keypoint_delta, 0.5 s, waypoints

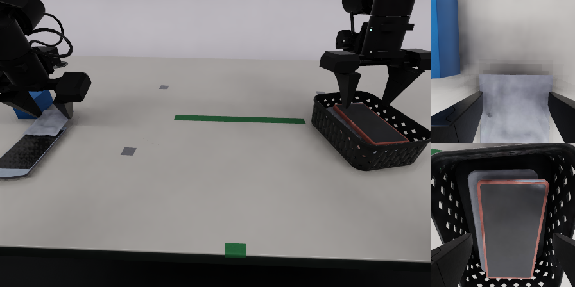R 287 225 447, 1 99 -15, 99 1 13, 79. L -333 273 475, -1 96 27, 100 1 -2, 62. Camera 302, 0 59 81, 100 -1 0

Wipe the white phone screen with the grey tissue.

R500500500496500500505500501 L499505428496494521505494520
